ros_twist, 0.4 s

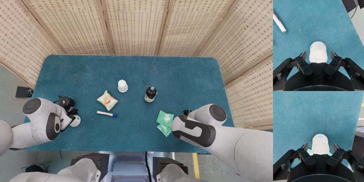R 292 -318 59, -1 5 -100, -100 0 1, 85. L 280 375 56, 0 0 -100, -83 56 0, 82. Camera 173 -28 869, 37 1 -93, 6 -100 1

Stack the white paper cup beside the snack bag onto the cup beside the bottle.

right_twist: {linear: {x: 0.001, y: 0.000, z: 0.000}, angular: {x: 0.00, y: 0.00, z: 0.00}}
right_gripper: {position: 0.085}
left_twist: {linear: {x: 0.001, y: 0.000, z: -0.015}, angular: {x: 0.01, y: 0.00, z: 0.01}}
left_gripper: {position: 0.060}
